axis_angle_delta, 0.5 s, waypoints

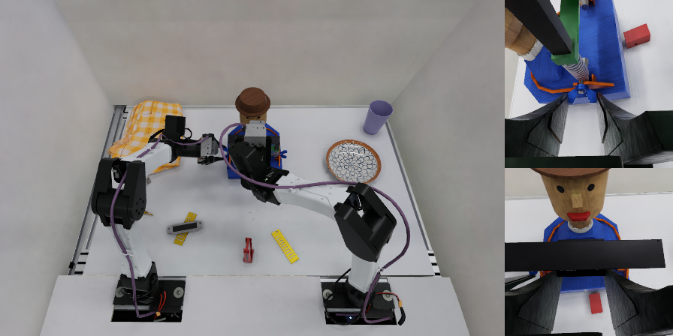R 405 -1 182, 96 -2 -28, -2 -100 0, 52. L 440 107 104, 16 -92 -35, -90 1 -43, 39. Camera -139 -17 935, 53 2 -85, 1 -100 -2

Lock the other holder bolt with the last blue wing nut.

right rotation: -0.68 0.06 0.73 0.2; gripper: 1.1
left position: -0.3 0.2 -0.2; rotation: 0.00 -1.00 0.03 22.9; gripper: 0.0
